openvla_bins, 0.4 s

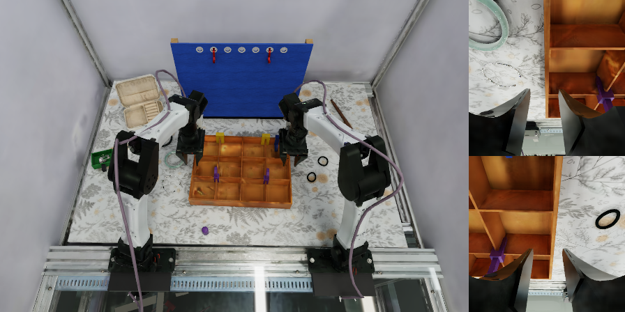R 188 19 1022, -4 45 89, 100 4 2, 36. L -147 15 1029, 0 50 87, 100 4 -2, 36. Camera 981, 0 -50 -87

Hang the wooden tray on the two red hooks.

127 128 128 128 127 129 98 128 128 128 128 128 128 98
